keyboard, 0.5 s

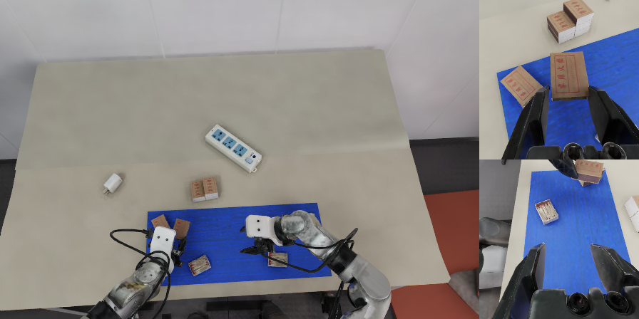R 18 917 225, -76 65 -5, -6 1 100, 46. L -151 945 243, 23 63 74, 95 0 -30, 36. Camera 1020, 1 90 44, 100 -1 0

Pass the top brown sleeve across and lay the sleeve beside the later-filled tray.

R> z2 L> d26 r3 s8 e20 x1
